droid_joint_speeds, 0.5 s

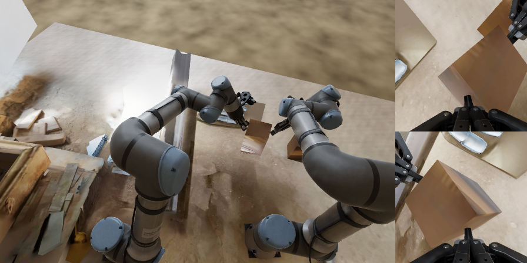R joints -102 -97 -107 -76 120 -43, 455 -400 175, -5 53 -85, 46 -74 -49, 0. L joints -119 -118 -84 -60 62 27, 484 -260 173, -12 -48 -87, -83 -43 35, 0. Camera -151 9 1063, 57 -3 -82, -2 -100 3

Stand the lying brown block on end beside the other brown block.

[-0.07, -0.11, 0.14, -0.11, -0.02, -0.14, 1.00, -0.05, -0.07, 0.10, 0.04, 0.02, -0.11, 1.00]
